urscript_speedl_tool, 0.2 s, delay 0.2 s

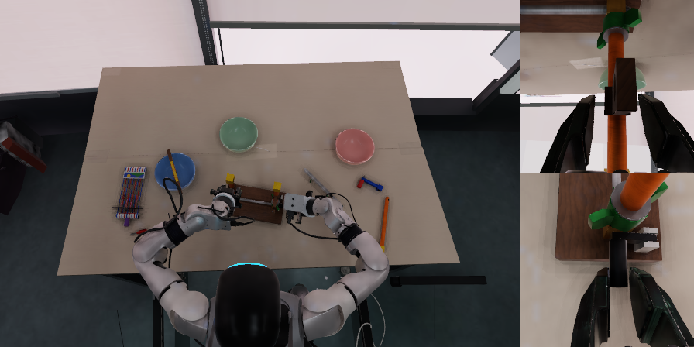R 93 1041 325, -58 78 25, 17 -18 97, 15. L -83 944 351, 13 70 70, -98 0 18, 36. Camera 1077, 0 92 39, 100 0 0

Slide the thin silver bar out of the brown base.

speedl(in_tool([0.005, -0.001, -0.001, -0.46, -0.01, -0.31]), a=5) # right
rq_move(255) # right
speedl(in_tool([0.000, 0.000, 0.000, 0.00, 0.00, 0.00]), a=5) # left
rq_move(138) # left
